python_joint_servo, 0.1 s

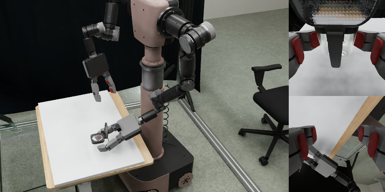R joints -70 105 -145 94 24 -104 -43, 298 -69 179, -11 32 -94, -96 -28 1, 106. L joints -72 -106 127 -50 -44 -41 52, 473 178 54, 91 -19 -38, -22 -98 -3, 58. Torso joints 133. Base. Camera 912 1477 1306, -41 -71 -56, -87 50 0
right.servo_j([-1.221, 1.835, -2.523, 1.643, 0.418, -1.812, -0.746])
right.gripper.move(0.106)
left.servo_j([-1.252, -1.848, 2.215, -0.869, -0.765, -0.717, 0.901])
left.gripper.move(0.058)
torso.move(0.133)
base.move(0.000, 0.000, 0.000)

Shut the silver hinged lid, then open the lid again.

left.servo_j([-1.279, -1.854, 2.226, -0.806, -0.761, -0.757, 0.868])
left.gripper.move(0.002)
